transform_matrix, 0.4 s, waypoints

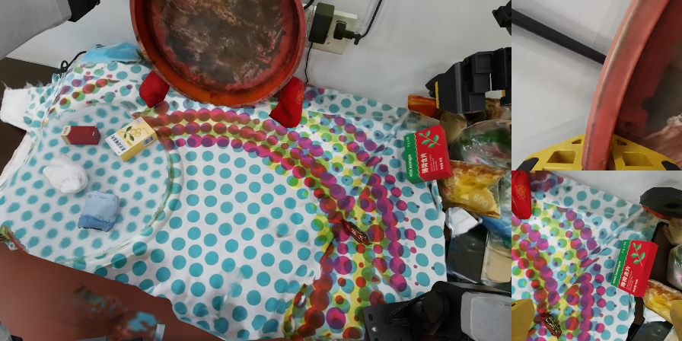R 280 -352 262, 47 1 -88, 2 -100 0, 93. L 606 65 279, 82 -48 -29, -52 -44 -73, 10. Camera 44 3 563, 43 -11 -90, -11 -99 6
right matrix: 0.882 0.016 0.471 0.280 0.015 -1.000 0.006 -0.352 0.471 0.001 -0.882 0.262; gripper: 0.093
left matrix: -0.226 -0.519 0.824 0.606 -0.757 -0.439 -0.484 0.065 0.614 -0.733 -0.294 0.279; gripper: 0.010

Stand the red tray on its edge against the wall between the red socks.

right matrix: 0.882 0.016 0.471 0.280 0.014 -1.000 0.006 -0.352 0.471 0.001 -0.882 0.262
left matrix: -0.218 -0.529 0.820 0.606 -0.762 -0.433 -0.482 0.064 0.610 -0.730 -0.309 0.271; gripper: 0.030
